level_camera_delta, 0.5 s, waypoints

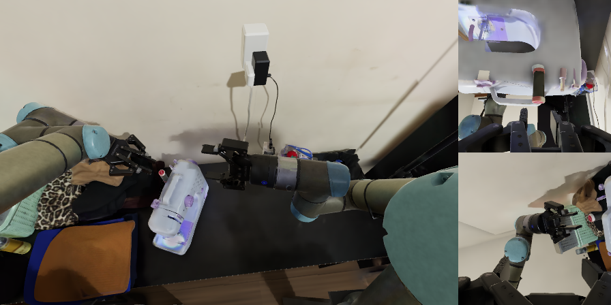R -60 447 263, -98 6 18, 1 97 -25, 85. L -239 551 315, 85 49 -18, 21 0 98, 31. Camera 852, 0 84 55, 100 0 0

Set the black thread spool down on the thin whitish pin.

done
